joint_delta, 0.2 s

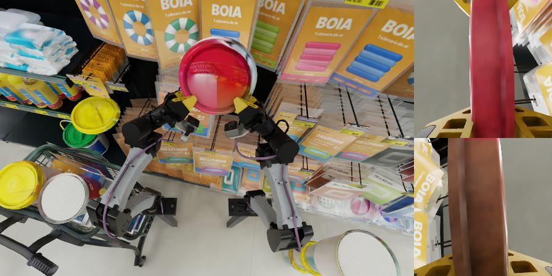R joints 8 51 57 50 -43 -107, 182 -90 1422, 31 73 61, -93 9 37, 21. L joints -20 61 62 52 46 110, 191 32 1415, 14 -82 55, 92 -9 -37, 21. Camera -172 2 1838, 49 -2 -87, 1 -100 2

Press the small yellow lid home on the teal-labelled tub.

R496499497505498507523 L497495499495484504479
